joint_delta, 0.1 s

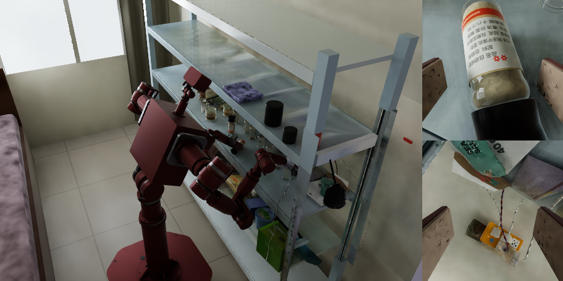R joints 158 -94 -80 -116 -9 94 139, 671 -363 125, 86 -15 -49, -13 86 -49, 58. L joints 9 116 -11 -83 0 123 -92, 555 59 32, 69 23 -68, 32 -95 -1, 65. Base. Camera -416 -1362 1245, 41 72 -56, 87 -49 0

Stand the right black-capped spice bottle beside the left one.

R500500500500500500500501 L492492499504474485490494 B500500500
